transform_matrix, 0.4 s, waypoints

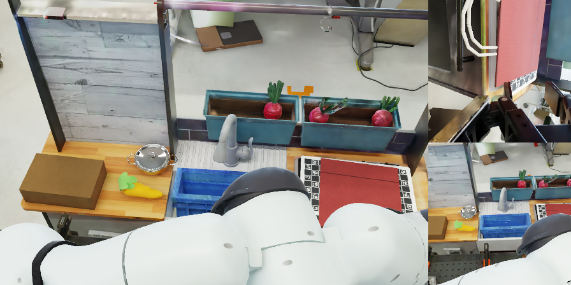R 410 -618 140, 81 8 -58, 58 6 82, 39. Camera -185 -266 1120, 64 9 -76, 13 -99 0
matrix: -0.095 0.575 0.812 0.410 0.996 0.057 0.075 -0.618 -0.003 0.816 -0.578 0.140; gripper: 0.039

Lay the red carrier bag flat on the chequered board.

matrix: -0.092 0.572 0.815 0.412 0.996 0.056 0.074 -0.620 -0.003 0.818 -0.575 0.140; gripper: 0.040
